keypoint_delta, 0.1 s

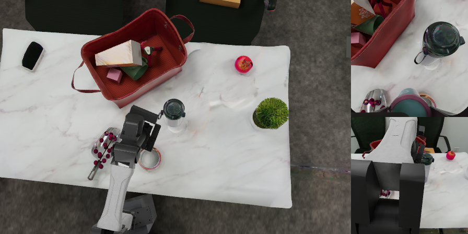R -125 1316 155, 17 86 48, 93 3 -38, 68. Camera 1534, 0 99 17, 100 0 0

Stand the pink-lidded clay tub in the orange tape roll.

R509519478507501497496499503
